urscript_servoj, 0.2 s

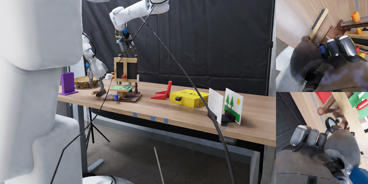R joints 32 -10 -99 -90 -24 -40 56, 592 111 226, 6 -35 -93, -96 -26 4, 9, tips -42 -157 231, -40 -172 231, -20 -146 137, 1 -147 132, 19 -153 122. L joints 34 66 34 -120 70 -59 -25, 398 214 68, 30 38 -87, 27 -91 -30, 41, tips -38 145 234, -36 194 235, -8 146 136, 12 148 131, 31 154 121. Camera -554 -615 336, 85 48 -23, 50 -87 1
servoj([0.5659, -0.1832, -1.7269, -1.5742, -0.4254, -0.6972, 0.9687]) # right
rq_move(230) # right
set_thumb([-0.042, -0.157, 0.231]) # right
set_index([-0.040, -0.172, 0.231]) # right
set_middle([-0.020, -0.146, 0.137]) # right
set_ring([0.001, -0.147, 0.132]) # right
set_little([0.019, -0.153, 0.122]) # right
servoj([0.6009, 1.1592, 0.5888, -2.0889, 1.2172, -1.0379, -0.4328]) # left
rq_move(145) # left
set_thumb([-0.038, 0.145, 0.234]) # left
set_index([-0.036, 0.194, 0.235]) # left
set_middle([-0.008, 0.146, 0.136]) # left
set_ring([0.012, 0.148, 0.131]) # left
set_little([0.031, 0.154, 0.121]) # left

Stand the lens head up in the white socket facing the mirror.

servoj([0.5510, -0.1809, -1.7355, -1.5689, -0.4281, -0.6990, 0.9595]) # right
rq_move(255) # right
set_thumb([-0.042, -0.156, 0.231]) # right
rq_move(138) # left
